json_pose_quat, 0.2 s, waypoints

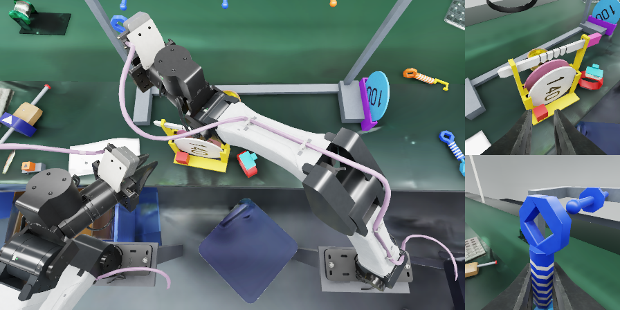R 427 221 278, 71 71 -2, 71 -71 -2, 16. L 202 191 188, 71 -56 -43, -62 -78 -1, 20. Camera 55 3 715, 30 2 -95, 2 -100 -2
{"right": {"position": [0.427, 0.221, 0.278], "rotation": [0.274, -0.660, -0.269, -0.645], "gripper": 0.016}, "left": {"position": [0.202, 0.191, 0.188], "rotation": [0.173, 0.798, -0.279, 0.506], "gripper": 0.020}}

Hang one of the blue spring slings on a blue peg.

{"right": {"position": [0.428, 0.221, 0.281], "rotation": [0.274, -0.658, -0.269, -0.648], "gripper": 0.000}, "left": {"rotation": [0.173, 0.798, -0.279, 0.505]}}
